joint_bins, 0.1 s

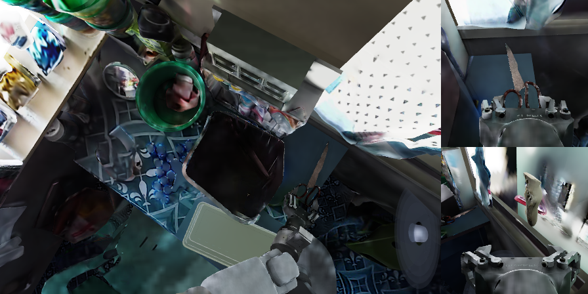R joints -143 48 110 121 55 -31 -50, 297 -458 288, 75 33 -57, 38 -92 -3, 102. L joints 143 63 -60 -117 -114 -17 -32, 466 18 77, 57 -42 -71, -60 -80 -1, 67. Camera 562 232 986, 6 7 -100, 0 -100 -7

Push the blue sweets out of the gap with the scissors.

128 128 128 128 128 128 128 255 129 128 128 129 128 128 128 122
